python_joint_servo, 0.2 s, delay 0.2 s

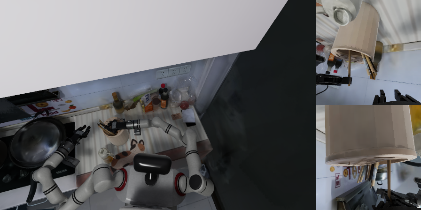R joints 84 109 -125 -56 -35 -35 282, 293 315 279, -13 98 -14, -99 -12 3, 5. L joints 39 -80 33 105 56 75 37, 274 430 294, 90 -28 -34, 22 96 -18, 25. Camera -86 -19 1251, 51 2 -86, 8 -100 2
right.servo_j([1.459, 1.900, -2.188, -0.973, -0.603, -0.614, 4.929])
right.gripper.move(0.005)
left.servo_j([0.680, -1.401, 0.573, 1.828, 0.978, 1.302, 0.638])
left.gripper.move(0.025)

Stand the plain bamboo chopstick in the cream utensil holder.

right.servo_j([1.461, 1.894, -2.194, -0.979, -0.605, -0.612, 4.944])
right.gripper.move(0.026)
left.gripper.move(0.026)
